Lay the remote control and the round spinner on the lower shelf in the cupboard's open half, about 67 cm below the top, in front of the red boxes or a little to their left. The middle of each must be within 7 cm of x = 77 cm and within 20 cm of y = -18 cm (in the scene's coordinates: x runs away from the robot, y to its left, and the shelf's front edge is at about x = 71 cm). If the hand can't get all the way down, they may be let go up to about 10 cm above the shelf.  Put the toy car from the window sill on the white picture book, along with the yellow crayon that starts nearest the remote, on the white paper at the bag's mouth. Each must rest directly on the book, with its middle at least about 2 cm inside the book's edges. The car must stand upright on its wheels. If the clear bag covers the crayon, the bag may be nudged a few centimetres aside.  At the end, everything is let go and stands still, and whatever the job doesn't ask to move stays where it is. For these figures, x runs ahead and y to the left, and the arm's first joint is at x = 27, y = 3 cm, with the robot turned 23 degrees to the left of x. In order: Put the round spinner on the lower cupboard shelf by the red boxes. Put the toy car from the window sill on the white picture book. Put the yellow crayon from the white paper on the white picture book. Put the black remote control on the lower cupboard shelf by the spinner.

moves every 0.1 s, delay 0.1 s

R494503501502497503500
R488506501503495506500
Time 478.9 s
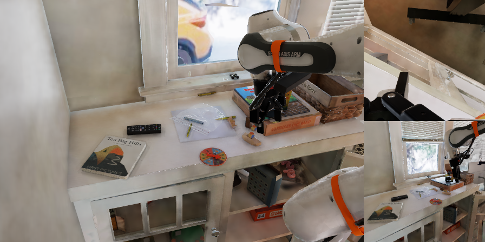C535 R569639443519597483426503433088e604559345

R479510502506490511500
R472513502507487515500
R468515501509484519500
R466516500509483520500
R465516499510483521500
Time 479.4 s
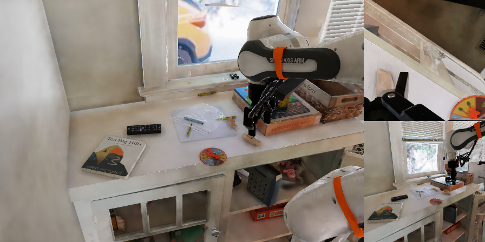C535 R561644445508599492434499425088e608560343

R465516498510483521500
R464516498510482521500
R464515499510482521500
R464515499510482521500
R464515500510482521500
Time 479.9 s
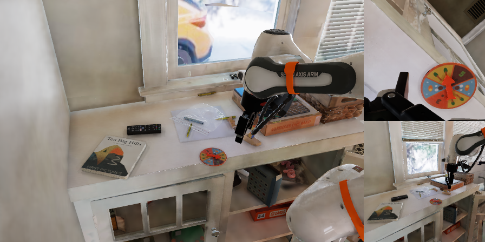C535 R548650446486599503452495412088e616564341

R466513499509483520500
R470511499508485518500
R474509499507487516500
R482505499505491512500
R485503500505492510500
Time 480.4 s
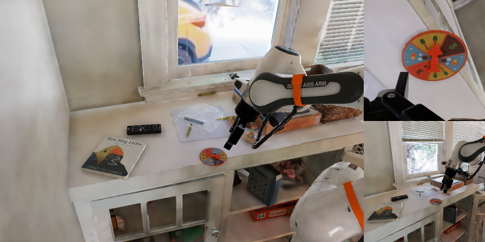C535 R536656446464593507471496404088e624567344

R487502500504493509500
R487501501504494508500
R487502500504494508500
R488502501504494508500
R488502501504494508500
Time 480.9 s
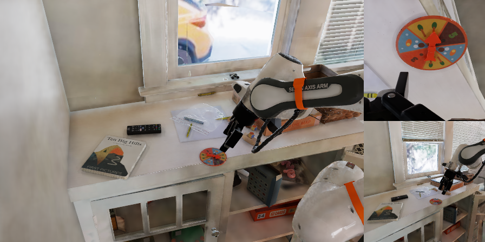C535 R532657447457590508478498403088e627568347

R489502501503495507500
R492500500503496506500
R495499500502497504500
R497498501502498503500
R498498501501499503500
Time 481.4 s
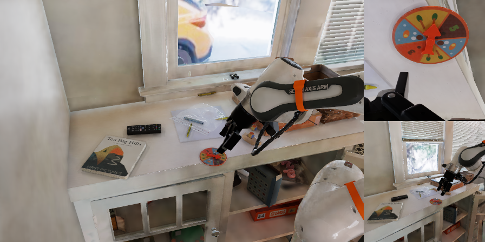C535 R530658447453588508481499402088e629568349

R498498501501499503500
R498498501501499503500
R498498500
R498499500
hold
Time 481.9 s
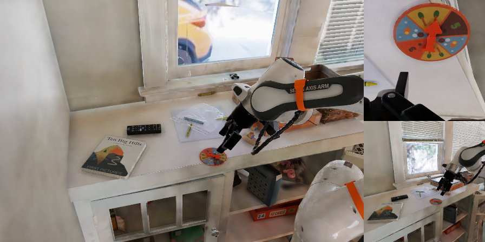C535 R530658447451587509482500402088e629568349

hold
hold
hold
hold
R495512507500502500460
R490524515500505500460
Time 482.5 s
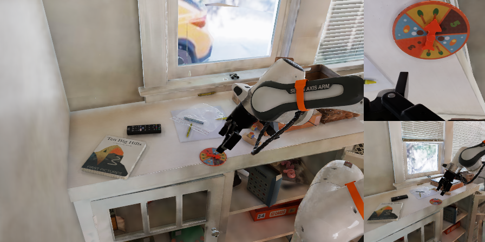C535 R529658447450586509482500402087e629568350

R489530517500505499460
R490541516499505497460
R493547516499504496460
R496538512499503496469
R499529509499501496478
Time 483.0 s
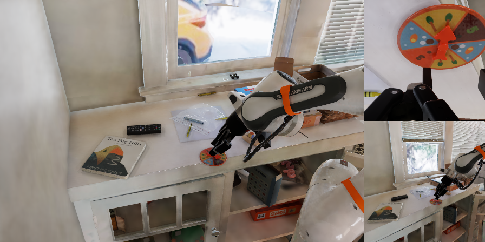C535 R525669451449585512476499403040e625563360

R501520507500500497487
R501511506
R501506506
R501504504
R501503504
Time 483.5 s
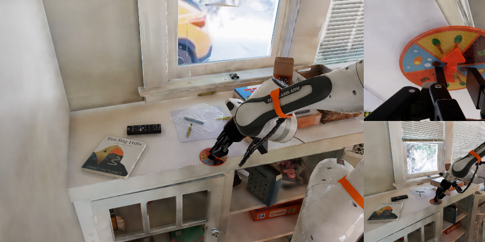C535 R525674452450586512476499403027e621561366

R500502504
R500502503
R500502503
R500502503
R500501503500500499474
R500501502500500499474
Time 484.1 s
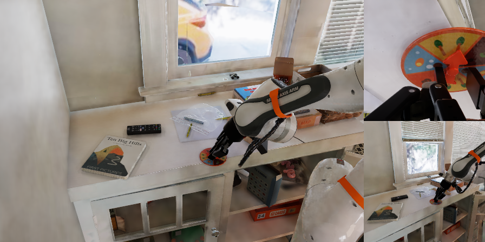C535 R525674452450586512476500403025e620561366

R500501501500500499477
R500501499500500499486
R501501499500500500489
R501501499500500500489
R501501499500500500489
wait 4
R501486499
R501471499
R521457498
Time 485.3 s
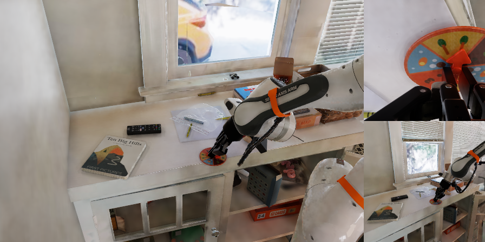C535 R525674453451586512476500403012e620561365

R541446498
R539454498
R527465496500502502490
R512478493
R503488493
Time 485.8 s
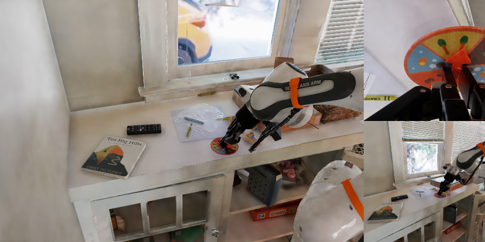C535 R535661454450586512476500403012e625565352

R502494494
R503495495
R503495496
R503495498
R502496499
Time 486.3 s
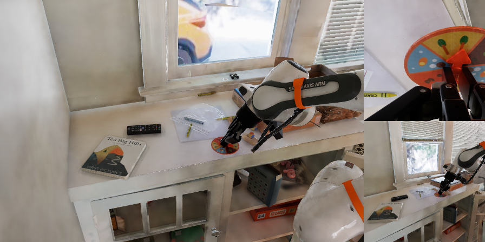C535 R535661453451587511477500403012e627566350

R501498499
hold
hold
hold
hold
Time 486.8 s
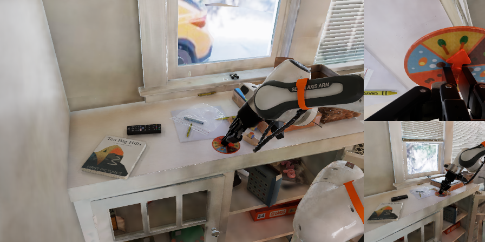C535 R535660452451586512476500403012e628568348

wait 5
R507494500499504497490
R513488498497508495490
R524483494496514491490
R532478492495518489490
R539481490495521487490
R542485489495522487490
